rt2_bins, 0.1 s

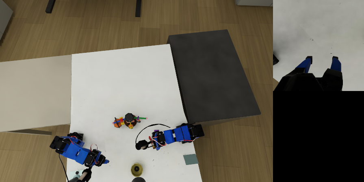R -26 -131 72, -1 9 -100, 98 20 0, 51. L -85 148 93, -2 -3 -100, -57 -82 4, 45. Camera -25 -43 894, 33 -1 -94, -8 -100 -1

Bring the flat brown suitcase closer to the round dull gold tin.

0 116 129 126 127 128 141 163 128 128 128 128 128 128 153
